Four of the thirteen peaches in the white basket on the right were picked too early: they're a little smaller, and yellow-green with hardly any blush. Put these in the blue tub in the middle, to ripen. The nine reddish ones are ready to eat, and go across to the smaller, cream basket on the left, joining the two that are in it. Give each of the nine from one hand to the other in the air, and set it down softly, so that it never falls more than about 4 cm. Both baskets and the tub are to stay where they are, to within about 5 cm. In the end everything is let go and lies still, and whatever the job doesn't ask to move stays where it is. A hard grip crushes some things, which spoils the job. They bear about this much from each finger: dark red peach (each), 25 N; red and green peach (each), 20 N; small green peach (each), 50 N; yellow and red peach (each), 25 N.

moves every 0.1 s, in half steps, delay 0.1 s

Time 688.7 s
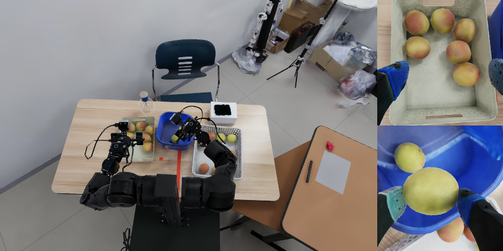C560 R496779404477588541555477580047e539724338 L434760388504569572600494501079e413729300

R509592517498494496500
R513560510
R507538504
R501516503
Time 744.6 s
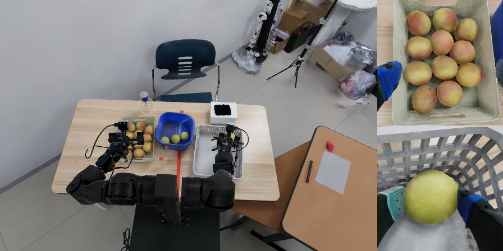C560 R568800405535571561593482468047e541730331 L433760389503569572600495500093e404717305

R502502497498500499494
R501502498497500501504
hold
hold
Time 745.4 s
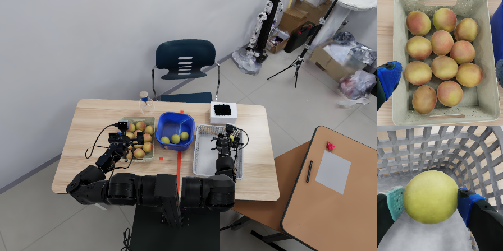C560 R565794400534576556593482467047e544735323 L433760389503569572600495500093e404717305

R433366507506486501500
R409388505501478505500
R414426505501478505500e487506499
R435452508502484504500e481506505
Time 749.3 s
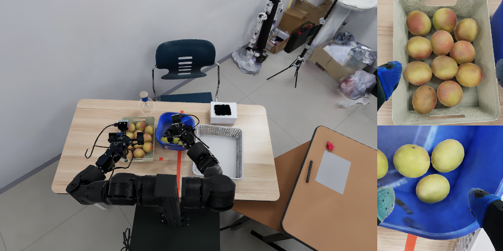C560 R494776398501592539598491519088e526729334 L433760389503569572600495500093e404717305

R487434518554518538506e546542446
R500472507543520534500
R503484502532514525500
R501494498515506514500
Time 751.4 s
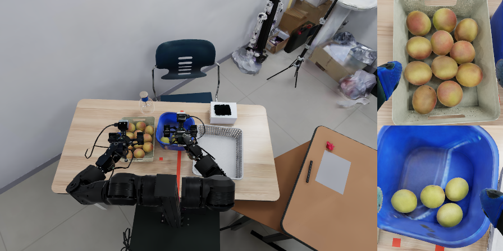C560 R492765401488572569599510507093e533736325 L433760389503569572600495500093e404717305

hold
hold
hold
hold
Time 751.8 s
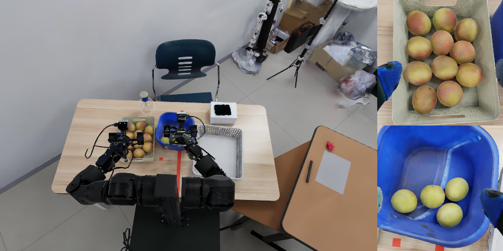C560 R492765401488572569599510507093e533736325 L433760389503569572600495500093e404717305

done
